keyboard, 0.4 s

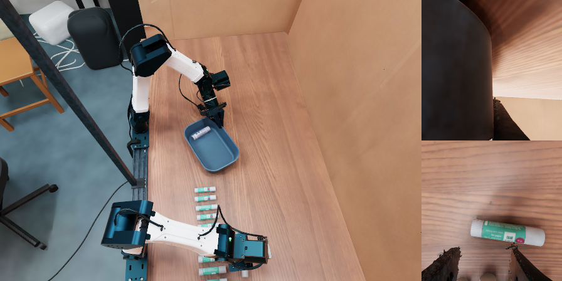R 100 956 132, 31 95 8, 13 4 -99, 39. L 36 976 637, 35 66 -67, 82 13 56, 4. Camera 1034, -1 87 50, 100 1 0

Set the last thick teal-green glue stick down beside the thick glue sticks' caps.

R> f2 i2 e35 j6 L> x4
